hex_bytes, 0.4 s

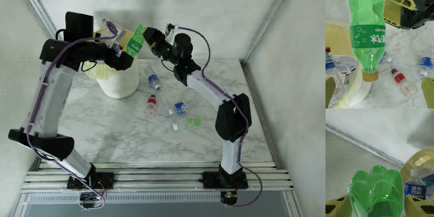R -65 454 612, -77 -14 62, 17 89 42, 53. L -152 448 508, 49 58 65, 76 8 -64, 91. Camera 851, 1 86 51, 100 -1 0

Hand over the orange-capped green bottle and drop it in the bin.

7FE7FE804800800800DB480080080080080080000A
